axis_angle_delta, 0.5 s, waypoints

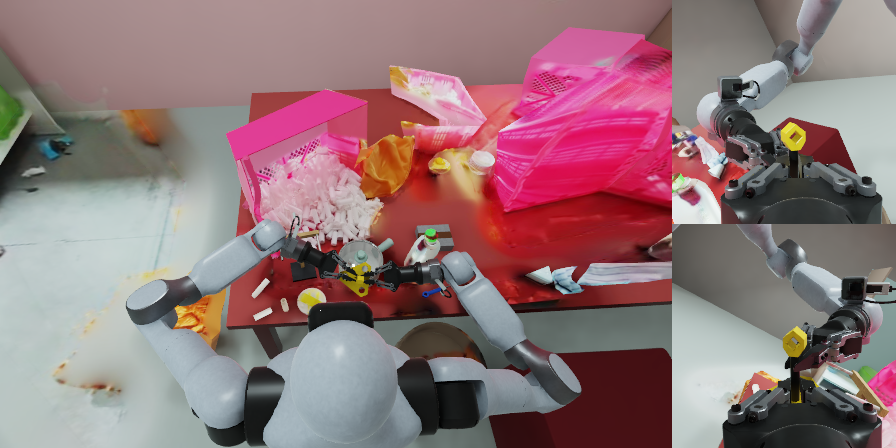R 364 -79 250, 3 98 -17, 87 6 48, 11. L 353 -82 270, -42 -87 -25, -77 49 -41, 11. Camera -115 19 1256, 56 -4 -83, -6 -100 0

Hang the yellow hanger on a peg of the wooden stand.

right position: 0.0 0.0 0.0; rotation: 0.38 -0.75 0.53 0.2; gripper: 3.0
left position: 0.0 -0.1 0.0; rotation: 0.77 -0.29 -0.57 0.1; gripper: 0.0
